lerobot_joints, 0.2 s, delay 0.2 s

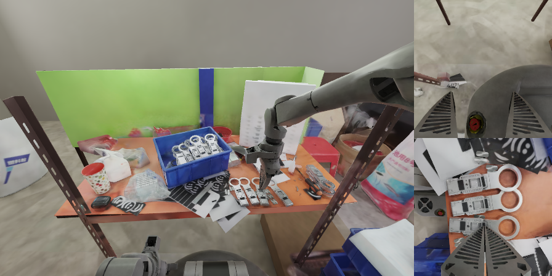R joints 37 -29 -139 -81 48 -29 49, 414 -218 23, 0 0 -100, 100 2 0, 0. L joints 95 -1 1 -114 1 65 0, 215 224 -228, 41 0 -91, 0 -100 0, 119. Base. Camera -121 24 588, 86 1 -50, 0 -100 -1
{"right_j1.pos": 37.1, "right_j2.pos": -29.1, "right_j3.pos": -138.5, "right_j4.pos": -80.6, "right_j5.pos": 47.9, "right_j6.pos": -28.5, "right_j7.pos": 49.3, "right_grip.pos": 0, "left_j1.pos": 94.9, "left_j2.pos": -0.7, "left_j3.pos": 0.5, "left_j4.pos": -114.4, "left_j5.pos": 0.8, "left_j6.pos": 65.2, "left_j7.pos": 0.2, "left_grip.pos": 99, "forward.pos": 0.0, "left.pos": 0.0, "turn_left.pos": 0.0}

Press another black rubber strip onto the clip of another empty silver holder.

{"right_j1.pos": 36.5, "right_j2.pos": -28.8, "right_j3.pos": -138.2, "right_j4.pos": -80.1, "right_j5.pos": 47.9, "right_j6.pos": -28.4, "right_j7.pos": 48.9, "right_grip.pos": 0, "left_j1.pos": 94.9, "left_j2.pos": -0.7, "left_j3.pos": 0.5, "left_j4.pos": -114.4, "left_j5.pos": 0.8, "left_j6.pos": 65.2, "left_j7.pos": 0.2, "left_grip.pos": 99, "forward.pos": 0.0, "left.pos": 0.0, "turn_left.pos": 0.0}
